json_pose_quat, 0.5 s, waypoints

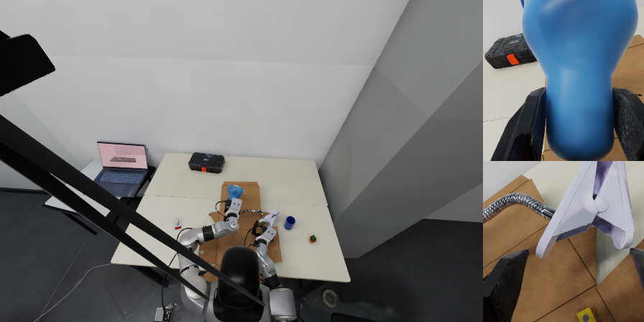R 354 -114 84, 94 -15 -32, -28 -85 -44, 82. L 435 58 187, 96 4 -27, -4 -96 -29, 45. Camera -79 -15 1034, 69 4 -72, 5 -100 0
{"right": {"position": [0.354, -0.114, 0.084], "rotation": [0.095, -0.770, 0.255, -0.577], "gripper": 0.082}, "left": {"position": [0.435, 0.058, 0.187], "rotation": [0.105, -0.789, 0.101, -0.597], "gripper": 0.045}}

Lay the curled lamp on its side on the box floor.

{"right": {"position": [0.370, -0.119, 0.079], "rotation": [0.092, -0.769, 0.258, -0.578]}, "left": {"position": [0.435, 0.059, 0.187], "rotation": [0.107, -0.790, 0.099, -0.595], "gripper": 0.000}}
